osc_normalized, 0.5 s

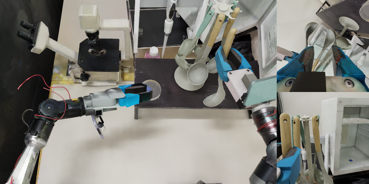R 377 -282 515, 99 15 -4, 15 -99 0, 20. L 321 -58 371, 25 -94 -24, 76 34 -55, 40. Camera -2 3 1046, 43 -5 -90, -4 -100 3

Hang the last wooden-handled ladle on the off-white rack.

[0.073, -0.215, 0.100, -0.251, -0.032, -0.122, 1.00, 0.000, 0.000, 0.000, 0.000, 0.000, 0.000, 0.44]
